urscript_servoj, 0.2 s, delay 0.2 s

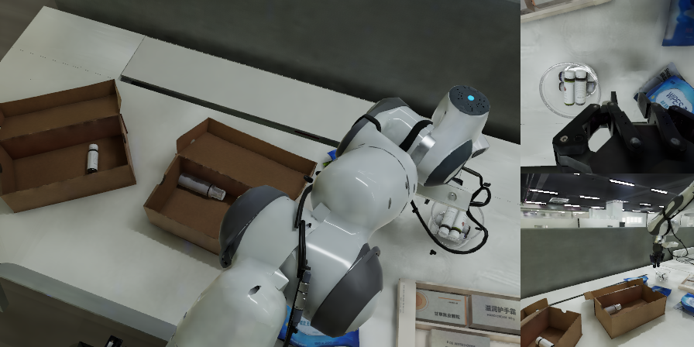R joints -23 47 0 -81 2 128 -22, 674 -276 127, 0 1 -100, 4 100 1, 32. Camera -11 -160 1253, 47 17 -86, 34 -94 0
servoj([-0.3965, 0.8255, 0.0068, -1.4143, 0.0322, 2.2383, -0.3844])
rq_move(156)

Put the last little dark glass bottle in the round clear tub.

servoj([-0.3322, 0.7034, 0.0251, -1.6134, 0.0131, 2.3207, -0.3509])
rq_move(154)
